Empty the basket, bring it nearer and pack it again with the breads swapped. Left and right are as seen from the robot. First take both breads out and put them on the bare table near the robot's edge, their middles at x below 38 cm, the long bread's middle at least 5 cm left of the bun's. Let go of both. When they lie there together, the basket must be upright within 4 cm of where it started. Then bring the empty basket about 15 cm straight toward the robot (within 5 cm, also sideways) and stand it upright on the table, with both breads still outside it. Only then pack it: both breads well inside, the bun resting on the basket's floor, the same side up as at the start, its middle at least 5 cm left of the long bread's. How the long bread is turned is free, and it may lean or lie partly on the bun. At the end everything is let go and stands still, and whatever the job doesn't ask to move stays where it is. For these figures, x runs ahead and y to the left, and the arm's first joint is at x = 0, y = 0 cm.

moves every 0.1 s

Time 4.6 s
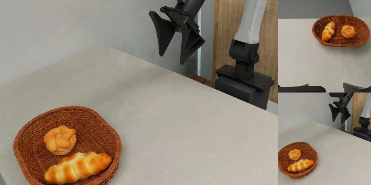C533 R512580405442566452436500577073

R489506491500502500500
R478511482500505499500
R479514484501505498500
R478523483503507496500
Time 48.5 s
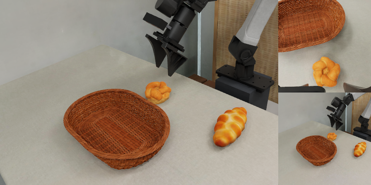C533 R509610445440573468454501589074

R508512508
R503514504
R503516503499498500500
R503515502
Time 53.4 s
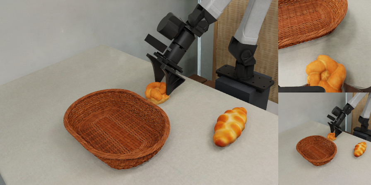C533 R506628443436571470458501591074

R500500499500500499479
R500500499500500500479
R499499500500500500488
hold
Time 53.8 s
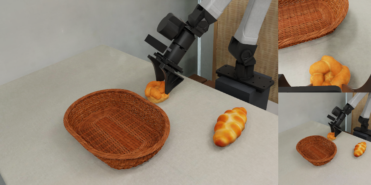C533 R506628443437571470458501591055

hold
hold
R499486501
R500473501
R497457500
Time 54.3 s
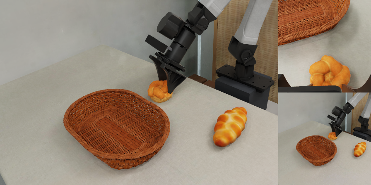C533 R510627443442576470458503591055

R491443499500500506500
R485434499499500509500
R483431499499500510500
R485448499499500510500
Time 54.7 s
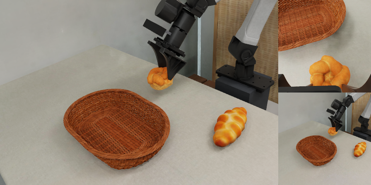C533 R509613443442576470458503591055

R488465499499500509500
R492478500500500506500
R494481500500500505500
R492480500500500506500
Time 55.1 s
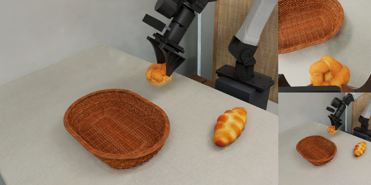C533 R509610443441575470458503591055

R491480500499500507500
R493483500499500506500
R496489499500499504500
R497495499
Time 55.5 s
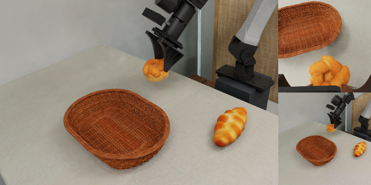C533 R507606443437572470458501591055

R499498500
hold
hold
R494499486
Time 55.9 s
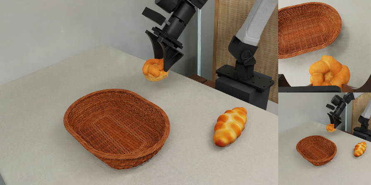C533 R507606443437572470458500591055

R489498472500498500500
R488499470
R487504469499500497500
R486506468500501497500
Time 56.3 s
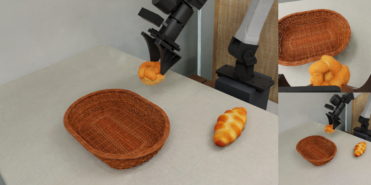C533 R503603432437570467453499588055

R484505462500500497500
R488505472500501497500
R488505472499502497500
R486505468500501498500
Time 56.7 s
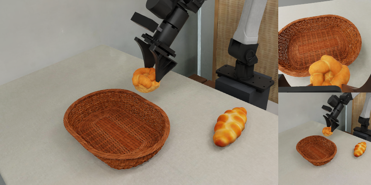C533 R498602422438570465450499587055

R484505461
R488507470500501497500
R488507471500501497500
R486507468500500497500
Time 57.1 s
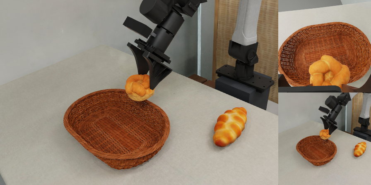C533 R493601410439570463448499585055

R485507460
R489510469500500497500
R490517472501500497500
R488523471501500497500
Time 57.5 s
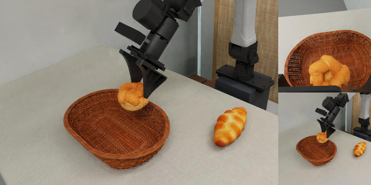C533 R489601399440570461445499584055

R485527464501499497500
R490525473501500496500
R493533484501501496500
R494538491500502497500
